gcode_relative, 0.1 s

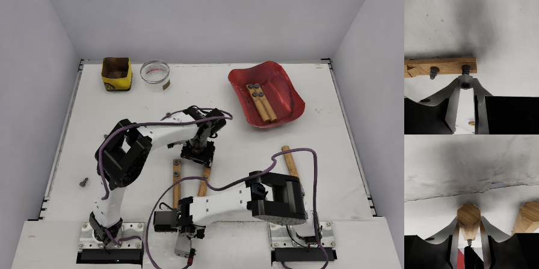R 91 27 21, 26 -7 -96, 23 97 -1, 27. L 240 -6 49, -1 0 -100, 95 -32 -1, 19. Camera -164 18 978, 49 0 -87, -1 -100 0

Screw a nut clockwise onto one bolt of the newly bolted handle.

T1 G91 G1 X0.0 Y0.0 Z0.0 A0.0 B0.0 C0.0 S0.0
T2 G91 G1 X-0.5 Y0.0 Z0.0 A0.0 B0.0 C0.0 S0.0
